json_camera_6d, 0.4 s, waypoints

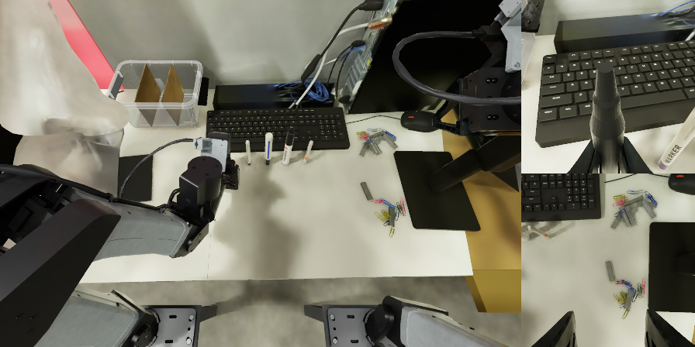R 275 -77 332, -2 1 100, 100 -2 2, 44. L -88 -49 581, 13 -65 75, 99 11 -8, 14. Camera 572, 0 -47 -88
{"right": {"position": [0.275, -0.077, 0.332], "rotation": [-0.018, -1.000, 0.007, 1.000, -0.018, 0.016], "gripper": 0.044}, "left": {"position": [-0.088, -0.049, 0.581], "rotation": [0.035, -0.755, -0.655, 0.991, 0.111, -0.075], "gripper": 0.014}}

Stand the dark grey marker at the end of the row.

{"right": {"position": [0.275, -0.077, 0.332], "rotation": [-0.018, -1.000, 0.008, 1.000, -0.018, 0.016], "gripper": 0.044}, "left": {"position": [-0.086, -0.049, 0.590], "rotation": [0.066, -0.747, -0.661, 0.988, 0.140, -0.060], "gripper": 0.008}}
